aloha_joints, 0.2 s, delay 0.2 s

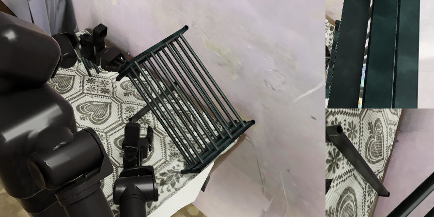R joints 9 -47 39 -127 -27 12 -12, 368 -41 57, 73 60 -32, 63 -77 0, 45. L joints -13 33 -10 -110 28 24 -61, 452 64 214, 20 -97 -14, -98 -20 0, 0. Camera -134 -645 1034, 48 47 -74, 70 -71 0
[-0.226, 0.582, -0.178, -1.928, 0.486, 0.414, -1.056, 0.00, 0.161, -0.813, 0.684, -2.211, -0.478, 0.218, -0.203, 0.48]

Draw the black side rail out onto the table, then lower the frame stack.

[-0.226, 0.582, -0.178, -1.928, 0.486, 0.414, -1.056, 0.00, 0.068, -0.521, 0.770, -2.175, -0.404, 0.425, -0.458, 0.49]
